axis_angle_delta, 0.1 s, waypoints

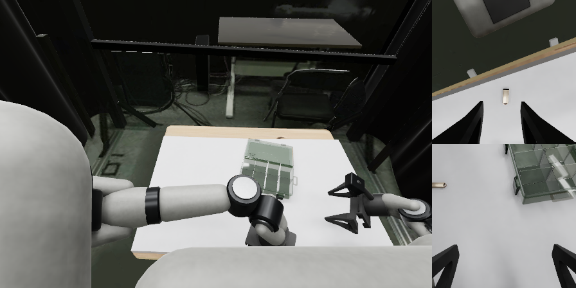R 367 -290 102, 33 68 -66, 90 -43 0, 90. L 240 -70 107, 1 0 -100, 42 91 0, 38. Base. Camera 63 58 684, 69 -1 -72, -1 -100 1

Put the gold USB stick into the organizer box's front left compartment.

right position: 0.0 -0.1 0.1; rotation: 0.35 -0.51 -0.78 0.2; gripper: 8.9
left position: 0.0 -0.1 0.0; rotation: 0.54 0.84 0.06 0.3; gripper: 3.9
base: 2.0 -0.1 0.0
